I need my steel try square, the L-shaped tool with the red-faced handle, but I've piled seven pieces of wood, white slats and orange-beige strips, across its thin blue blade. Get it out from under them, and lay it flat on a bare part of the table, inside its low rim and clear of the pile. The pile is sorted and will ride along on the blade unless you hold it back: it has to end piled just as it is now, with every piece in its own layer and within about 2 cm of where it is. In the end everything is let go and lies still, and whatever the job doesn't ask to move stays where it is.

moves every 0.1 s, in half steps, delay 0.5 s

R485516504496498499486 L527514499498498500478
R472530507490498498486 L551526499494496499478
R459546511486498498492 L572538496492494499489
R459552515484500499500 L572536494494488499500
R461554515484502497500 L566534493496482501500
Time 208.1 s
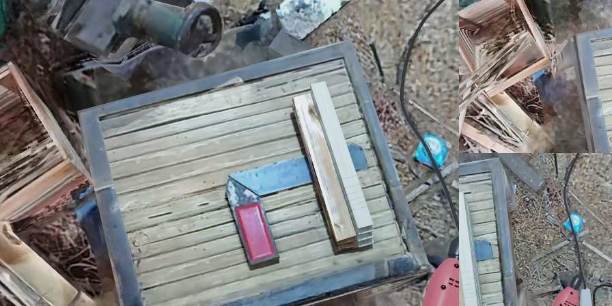C571 R566621317492585552599500515090 L431624301495588548599498512090

R474540512488504498500 L543524495500482500500
R474538512490504498500 L543524495500480500500
R472542511488504498500 L547528496500480500500
R465552512486502498500 L562534497498482502500
R472544511488502498500 L545528498498482500500
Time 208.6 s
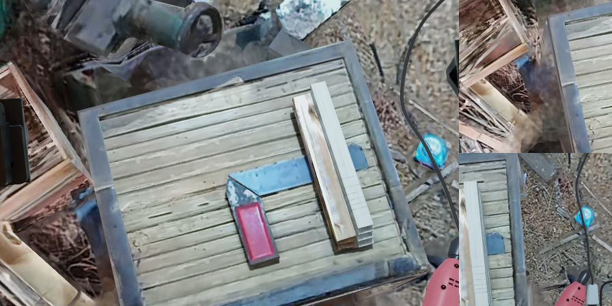C571 R559628319491589545598500520076 L445631301498591542600498508068

R474544510488502498500 L541532499498480502500
R472544511488502498500 L547540500496480501500
R464554510484500497500 L561550498491482503500
R472546507486502498500 L545540500494484501500
R475548506486502498500 L542540501496482501500
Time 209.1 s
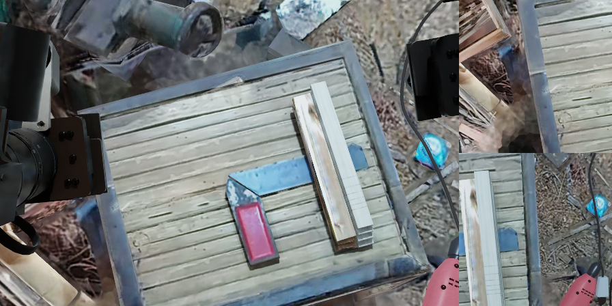C571 R552636321491592538598501521076 L458637300497592539599499511068

R475548506487502496500 L547542500496482501500
R466556506485500495500 L559550500493484503500
R473550505487500496500 L545544500493486503500
R477550504486500498500 L541546499495484503500
R477550504486500498500 L543546497495484503500
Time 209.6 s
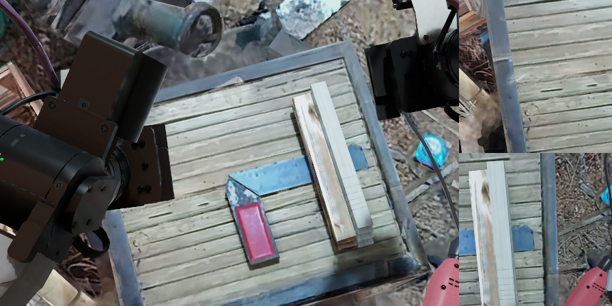C571 R545645323491595531597501523076 L471645300496594535599499516068

R471558505485500495500 L553556497493484503500
R474552499485500495500 L543548497493486503500
R476554498484500497500 L539550497495486503500
R480556499484500497500 L541552497495486503500
R478562500482498497500 L548560494493488503500
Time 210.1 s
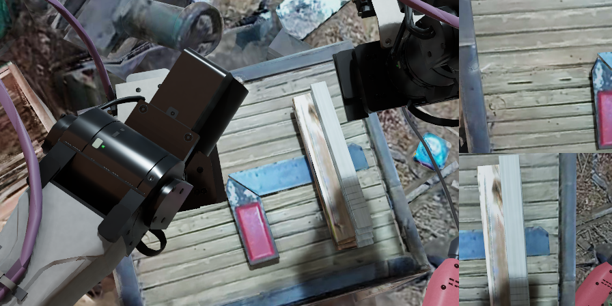C571 R540653325492597524597502524076 L482653300495595531598499520068

R478556496484498497500 L537554496493488505500
R481548495484498497500 L529548497495488503500
R485540493488500498500 L523540496495490503500
R487538492488500498500 L521538496495490503500
R487534492488500498500 L515536495495492503500
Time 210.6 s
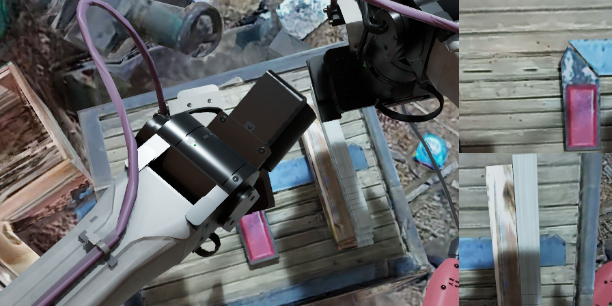C571 R535663327494598517597502526076 L494663299494596527597500524068

R490532490488500498500 L513530494495494503500
R492528488488500498500 L509524493495494503500
R492524488488500500500 L508524491493496503500
R492522488490500500500 L506524491493496503500
R492522488490500500500 L506522491493496503500
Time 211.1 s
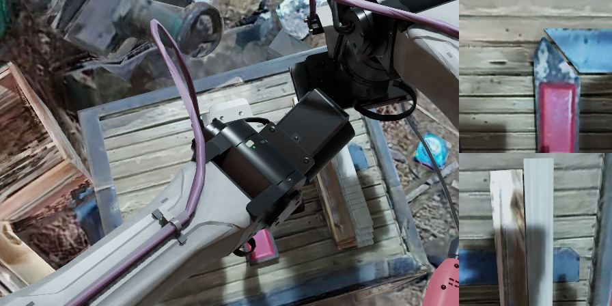C571 R532670329495599512596502527076 L501672300493597524596500528068

R492522488490500500500 L506522491493496503500
R492520486490500500500 L504518490495496505500
R495516485490500498500 L500512490495496505500
R495512485490500498500 L497508491495498505500
R496512485490500498500 L495504493495498503500
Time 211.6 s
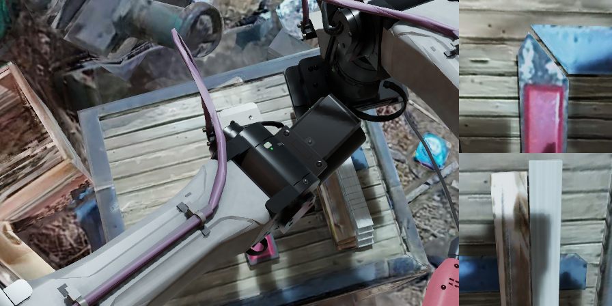C571 R531674330495599510596502527076 L504675300493597524596500530068

R498512486490500498500 L495504493495498503500
R498510486490500498500 L493504493495498503500
R498506486492500501500 L493504493497498506500
R498502487494500501500 L495504493
R499500492 L495502495
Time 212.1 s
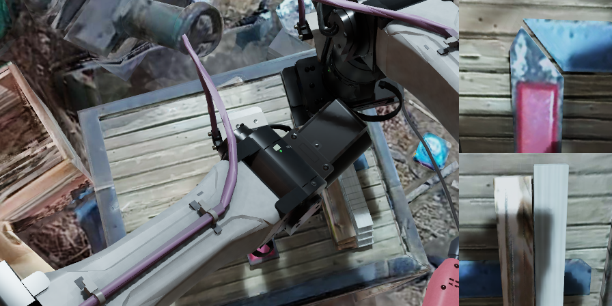C571 R530675330495599509596502527076 L506677300493597523595500530068

L496498497
L498496500
L500496502
L500496502
L500496502
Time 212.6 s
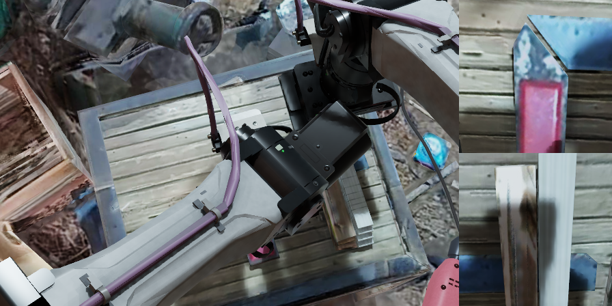C571 R530677328495600505596503527076 L505678299491597521595502531068

hold
hold
R496528510 L502526498496500497500
R493554519498500498500 L507552495492500497500
R492564521 L507562493490500496500
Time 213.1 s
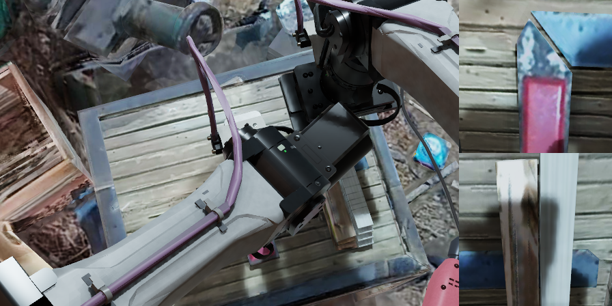C571 R530677328495600504596503527076 L505678299491597520595502531068

R495570515496500497500 L504572490489500496500
R496560511 L506566491489500494500
R498552512 L507558493491502492500
R498548510502498500500 L507554493491502492500
R498540510 L503546494491502492500
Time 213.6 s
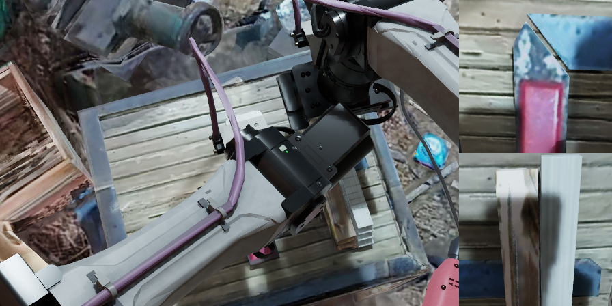C571 R529680329496600504596503527076 L506680299490597520595503531068

R499534508 L501540494493502495500
R499530506 L501536496493502495500
R502528502500500500500 L499534494493502495500
R502528502 L497536493492502497500
R502530500 L495534491492502497500
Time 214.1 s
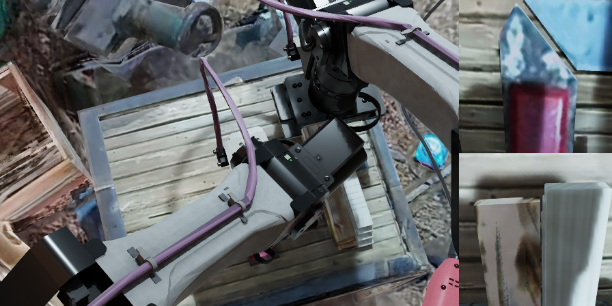C571 R528691330497600501596503527076 L506690298491598516595504531068

R502528498 L495534491492504497500
R502522498 L495528491492504497500
R502516498 L495522493492504497500
R502512498 L495518493492502499500
R502510498 L495516493494502499500
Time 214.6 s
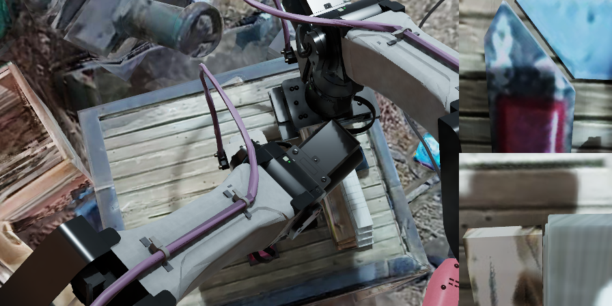C571 R528695331496600502596503527076 L507694298493599515595502531068

R503510496 L495516491494502499500
R503510496 L495514493494502499500
R503510496 L495514493494502499500
R502506498 L495512493
L497506495
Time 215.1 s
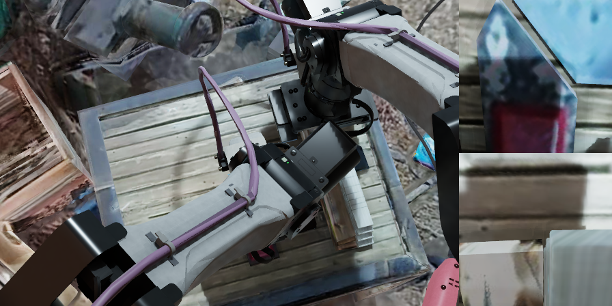C571 R528697332496600502596503527076 L507696298493599514595502531068

hold
hold
hold
hold
R502500500498498500464 L500498500500500500460
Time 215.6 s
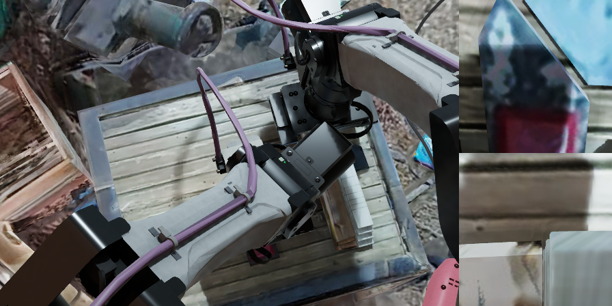C571 R528698331497600501596503527076 L506698297494599512595503531068

R500500500498498500464 L500498500500500500460
R500500500498498500481 L500498500500500500460
R500498500498500500494 L500498500502500500460
R500498500498500500494 L500498500502500500460
R500498500498500500494 L500498500500500500460
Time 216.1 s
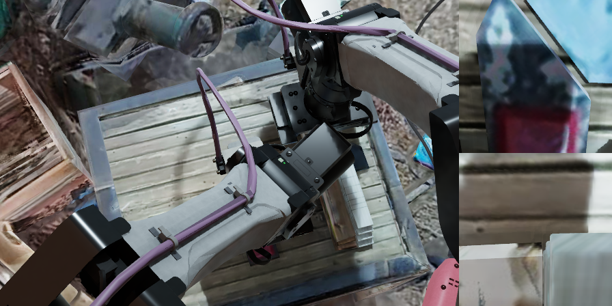C571 R528698331496600502596503527067 L507698297494599511595502530059

R500490500500500500504 L498494500
R500480500 L498488500500500502490
R500480500 L500488500
R500480500 L500488500
R497482504 L500490500
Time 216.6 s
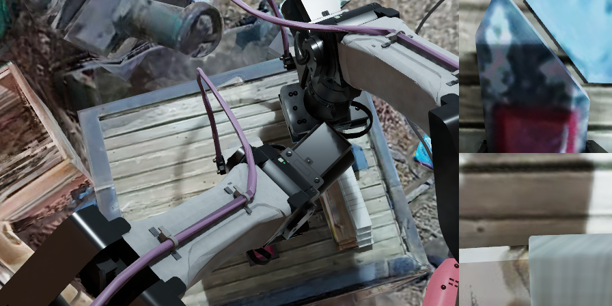C571 R528698331497600501596503528046 L507698297494599511595502530041

R497482506 L500490500
R497482506 L498490500
R497482508 L500490500
R499484508 L500490502
R499484508 L500492502
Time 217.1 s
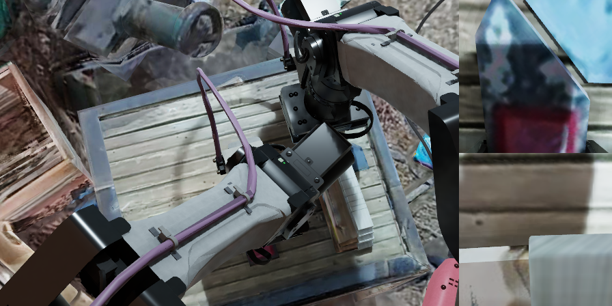C571 R528698330497600499596503528046 L507698297494599511595502530041

R499488506 L502494502
R497488504 L503496505
R497490504 L503496505
R499492504 L501496504
L503496505
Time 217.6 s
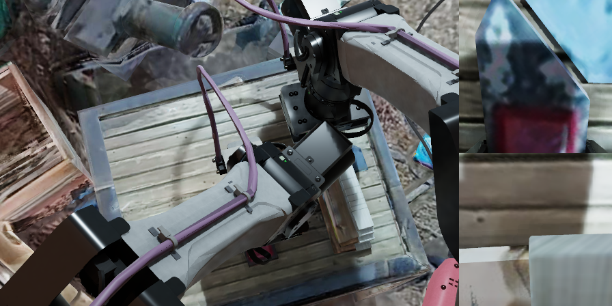C571 R528698330497600499596503528046 L506697297493599510595504530041

L503496505
L503496505
L501496504
L501496504
L501498504
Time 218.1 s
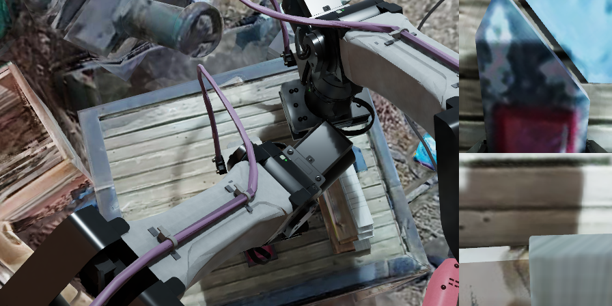C571 R528696331496600501596503528046 L506697297493599510595504530041

L503498505
L503498505
L503498505
L504498503
L504498503
L504498503
L502498502
R500506500 L500502502
R500510500 L496504499
R500510500 L479504494
R500510500 L460504487
R500510498 L436506481
R500510498 L423506476
R501510496 L421508476
R503510494 L423508474
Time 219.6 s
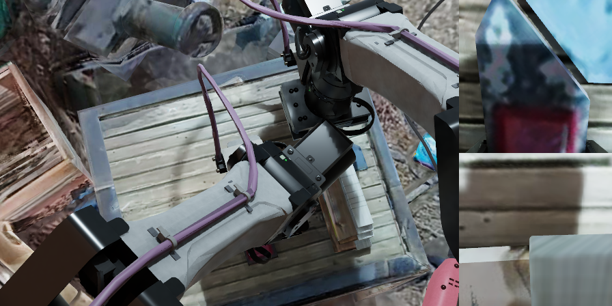C571 R528696331496600501596503528046 L506697297493599511595503530040

R503510494 L449510481
R503510492 L456510482
R503508492 L460512483
R503508492 L455512480
R503506494 L462510483
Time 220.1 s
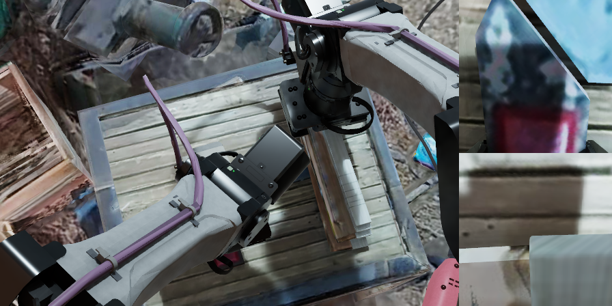C571 R527696332495600502596504528046 L494696294493599512595503532041

R501506496 L471512483
L475514481
L475514481
L477512482
L482512485
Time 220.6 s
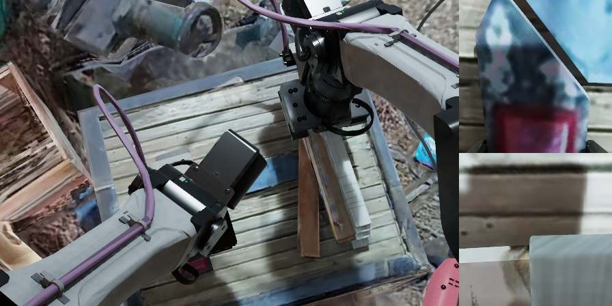C571 R528696331496600502596504528046 L484695292493599512595503532040

R500506500 L488518486
R500512500 L491524484494502499490
R500514500 L493526483494502499490
R500512500 L493524483494502499490
R500512500 L495520485494502499490
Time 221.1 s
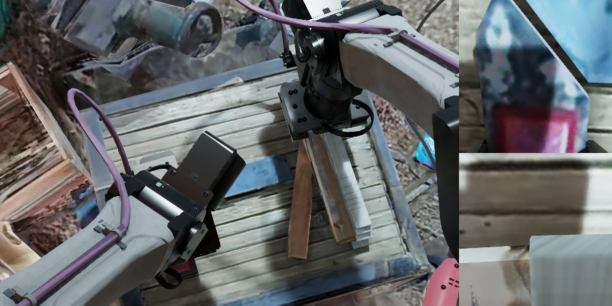C571 R528697331496600501596504528046 L480695291493599513595503531040

R500512500 L495518485494502499490
R502512500 L495516485492502499490
R500512500 L493518483492502501490
R500512500 L496514485492500499490
R500510500 L498512487494500499490
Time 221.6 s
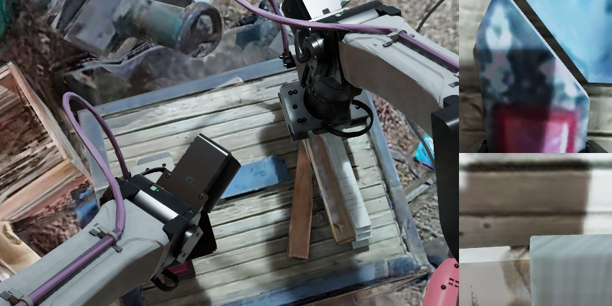C571 R528697331496600501596504528046 L480696291493599514595502531040

R502510500 L501508492
R500510500 L501506496
R500512500 L500504498
R500512500 L498504498
R500512500 L498504498
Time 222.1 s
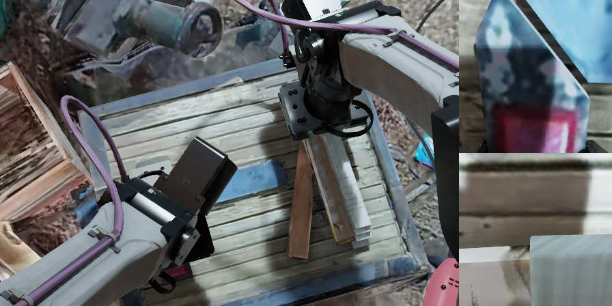C571 R528697331496600501596504528046 L479697290494599513595502530040

R500510500
R500510498
R502512500
R502506500 L498504500500500502514
R500500500 L498504500500500502514
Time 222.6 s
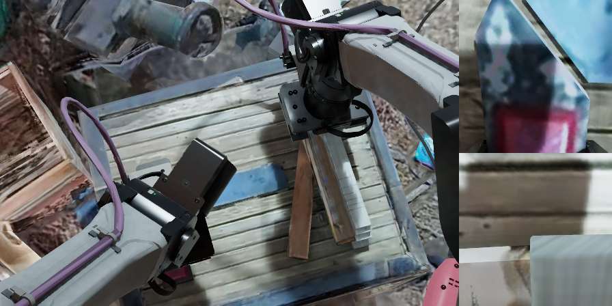C571 R528697331496600501596504528046 L479697290494599512595502530040

R500498498 L498504500500500502513
R500494500
R500492500 L498488498
R500490500 L498476498
R500490500 L498460498
R500490500 L500444500
R500490500 L511436506511514496500
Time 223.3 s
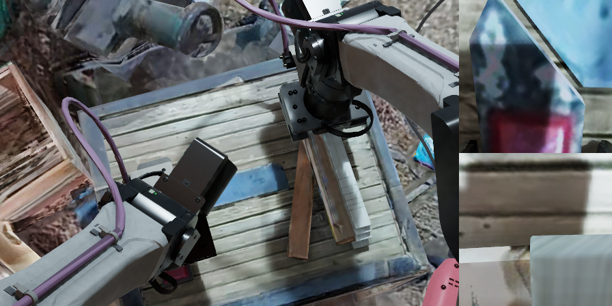C571 R528697331496600501596504528046 L480698290495599512595501530053

R502490500 L519436509517528493500
R502490500 L527448507523538494500
R500490500 L533458506523544496500
R500490500 L538470505525548496500
R500492500 L541476511527548495500
R500492502 L546476516530548493500
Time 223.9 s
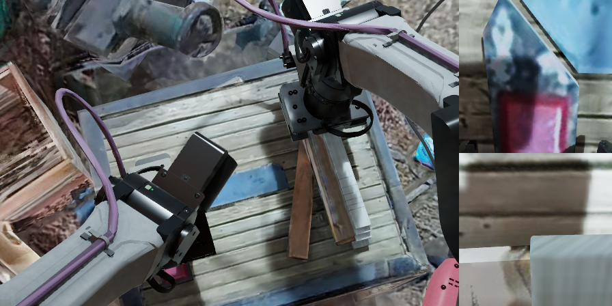C571 R528697331496600501596504528046 L480692290495599513596501528053

R497494506 L549476521532548491500
R497494508 L553476523534548490500
R497494508 L555476524535548488500
R499494506 L558476526535550488500
R499496504 L562474527535550486500
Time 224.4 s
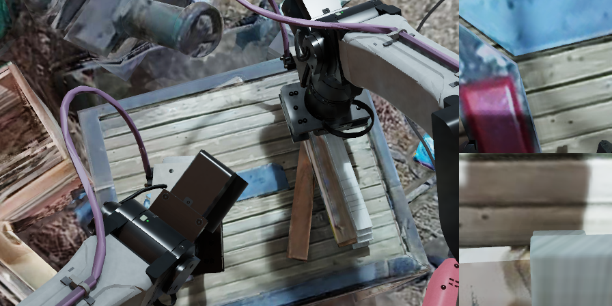C571 R528697330496600499596504528046 L485687290504597525600496502053

R499496504 L567474524535552484500
R497496504 L569474522535552484500
R497496504 L571472523536552482500
R499496504 L571472523536550482500
R499496504 L560472519529540483500
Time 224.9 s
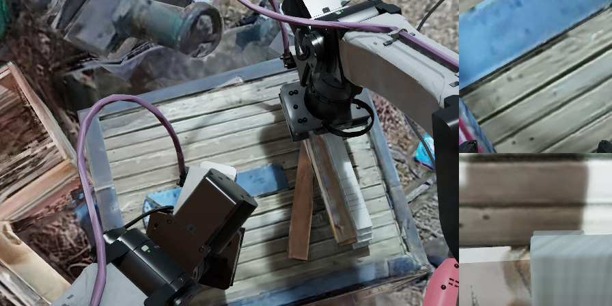C571 R528697330496600500596504528046 L492687291515592536596494473053

R499496504 L556476516525536484500
R500496502 L553480513523534486500
R500496502 L549484511520532487500
L545484510520530489500
L539482509516522489500
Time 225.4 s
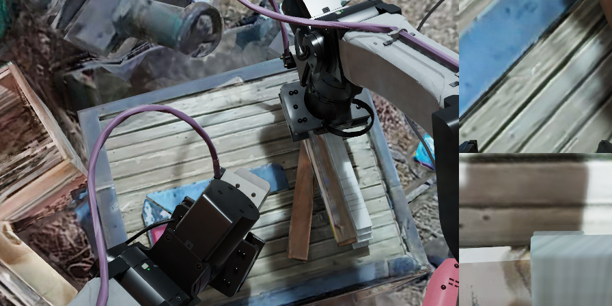C571 R528697331496600500596504528046 L500688294530585543585496447053

L537482508519526487500
L537484507520530487500
L538486505520534487500
L535480506519528487500
L529476509514518488500
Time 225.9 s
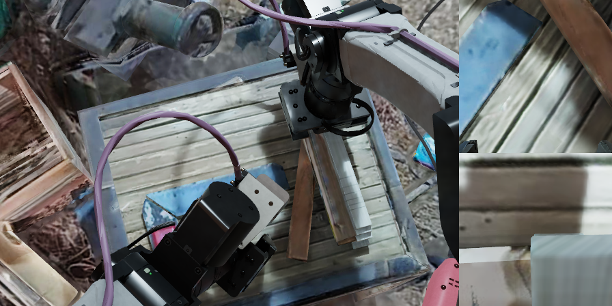C571 R528696331496600501596504528046 L505688295540580545575499434053

L525474510512512488500
L521478508508508489500
L519480507508506491500
L515482507506506491500
L513484506505504493500
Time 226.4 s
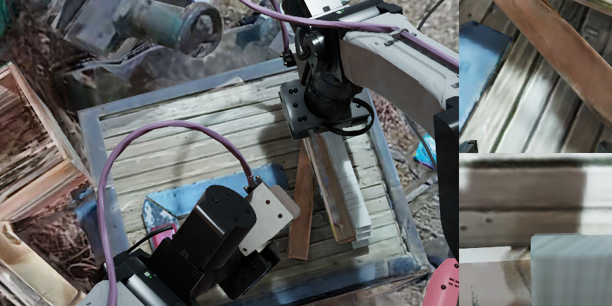C571 R528696331496600501596504528046 L509689294548576544565502424053

L510488504503504494500
L506492501
L504494501
L502496502
L500496502
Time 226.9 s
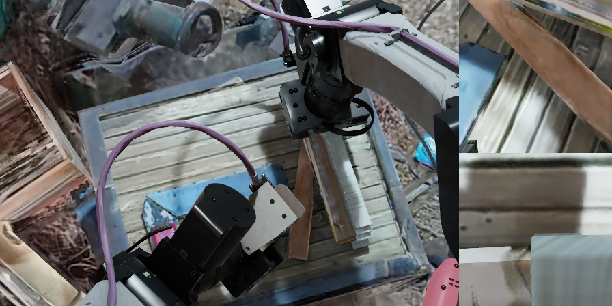C571 R528696331496600501596504528046 L511687295552573544563503422053

L500496502
hold
hold
hold
hold
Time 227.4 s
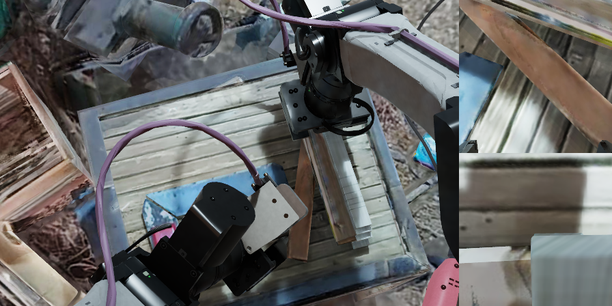C571 R528696331496600501596504528046 L511686295554572544562502421053

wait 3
R500496500 L504498499493486505485
R500492500 L509500497484474509485
R500488500 L515500496477462514492
R500482500 L514508492471456517500
R502480500 L504526489466450522500
R504482501 L493540483461446526500
R508486501 L489542480461446528500
R508490501 L489538480463446528500
R506492501 L489536480465446528500
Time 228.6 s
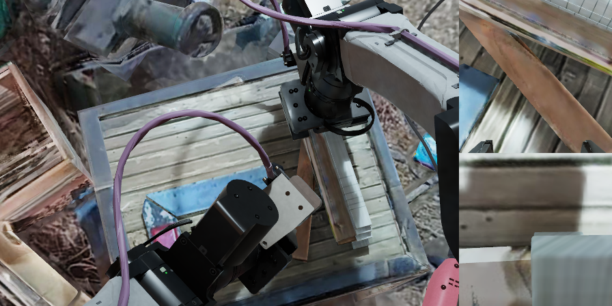C571 R528696331496600501596504528046 L516683296550574545567500426039

R506494503 L488536478465446528500
R504494501 L484540475464446530500
R502494502 L482542475464448530500
R502494502 L478546474464448532500
R502496502 L472548475466448533500
